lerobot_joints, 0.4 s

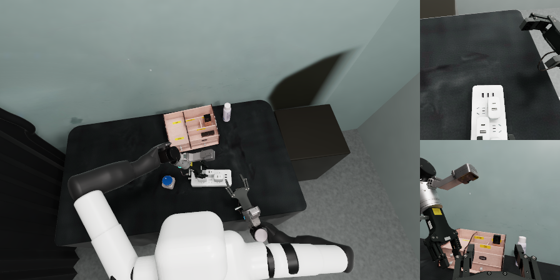R joints -12 60 -57 -113 -6 -44 -62, 324 -154 215, 88 33 34, 32 -94 8, 62. L joints -104 27 124 -92 -71 16 -33, 403 -29 145, -5 -57 -82, -100 8 0, 38. Camera 24 -38 1240, 45 -2 -89, -9 -100 -2
{"right_j1.pos": -11.5, "right_j2.pos": 59.8, "right_j3.pos": -56.5, "right_j4.pos": -112.7, "right_j5.pos": -6.0, "right_j6.pos": -44.1, "right_j7.pos": -62.0, "right_grip.pos": 85, "left_j1.pos": -104.5, "left_j2.pos": 26.7, "left_j3.pos": 123.7, "left_j4.pos": -92.3, "left_j5.pos": -70.6, "left_j6.pos": 15.5, "left_j7.pos": -33.3, "left_grip.pos": 53}

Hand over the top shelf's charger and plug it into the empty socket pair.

{"right_j1.pos": -11.5, "right_j2.pos": 59.8, "right_j3.pos": -56.5, "right_j4.pos": -112.7, "right_j5.pos": -6.0, "right_j6.pos": -44.1, "right_j7.pos": -62.0, "right_grip.pos": 86, "left_j1.pos": -105.8, "left_j2.pos": 29.1, "left_j3.pos": 124.4, "left_j4.pos": -93.1, "left_j5.pos": -69.6, "left_j6.pos": 14.7, "left_j7.pos": -35.2, "left_grip.pos": 54}
